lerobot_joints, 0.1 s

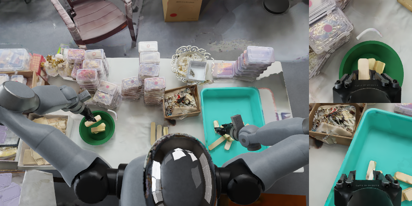R joints -120 -35 17 126 100 10 18, 297 -323 126, 38 16 -91, 35 -94 -2, 44. L joints 132 39 -33 -93 -76 11 29, 348 375 95, -6 -23 -97, -84 -52 17, 27. Camera -19 49 1329, 35 -1 -94, 0 -100 1
{"right_j1.pos": -120.1, "right_j2.pos": -34.9, "right_j3.pos": 17.5, "right_j4.pos": 125.6, "right_j5.pos": 99.9, "right_j6.pos": 9.7, "right_j7.pos": 18.4, "right_grip.pos": 43, "left_j1.pos": 131.5, "left_j2.pos": 38.9, "left_j3.pos": -33.0, "left_j4.pos": -93.5, "left_j5.pos": -75.9, "left_j6.pos": 11.5, "left_j7.pos": 28.9, "left_grip.pos": 27}

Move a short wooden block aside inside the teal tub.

{"right_j1.pos": -117.9, "right_j2.pos": -34.2, "right_j3.pos": 12.7, "right_j4.pos": 123.8, "right_j5.pos": 97.7, "right_j6.pos": 11.6, "right_j7.pos": 15.4, "right_grip.pos": 44, "left_j1.pos": 131.5, "left_j2.pos": 38.9, "left_j3.pos": -33.0, "left_j4.pos": -93.5, "left_j5.pos": -75.9, "left_j6.pos": 11.5, "left_j7.pos": 28.9, "left_grip.pos": 0}
